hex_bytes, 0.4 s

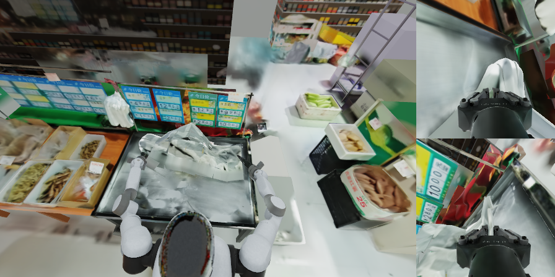R 276 1244 820, -43 35 84, 54 84 -7, 11. L -569 1272 859, -21 62 76, 27 -71 65, 10. Camera 1323, 1 77 63, 100 -1 0

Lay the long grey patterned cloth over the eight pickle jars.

7FE8117FE7F17FA7F86FE7F67E380D8127FD80A6ED
